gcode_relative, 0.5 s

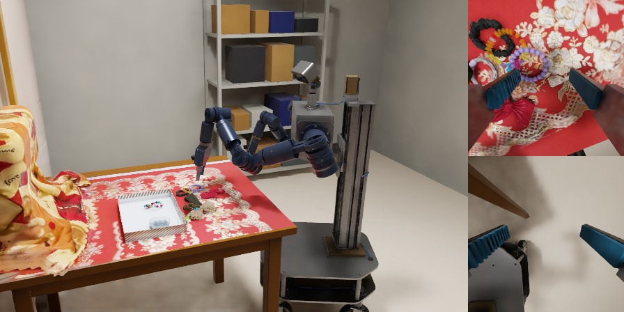R 390 -434 -82, 33 -1 -95, -3 -100 0, 92. L 595 145 60, 17 -2 -98, -13 -99 0, 65. Base. Head 28 41. Camera 309 2015 846, 6 -94 -34, -100 -7 0

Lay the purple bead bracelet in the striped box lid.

T1 G91 G1 X0.0 Y0.0 Z0.0 A0.0 B0.0 C0.0 S91.5
T2 G91 G1 X3.1 Y-2.0 Z-13.8 A-0.2 B0.1 C-0.6 S31.2
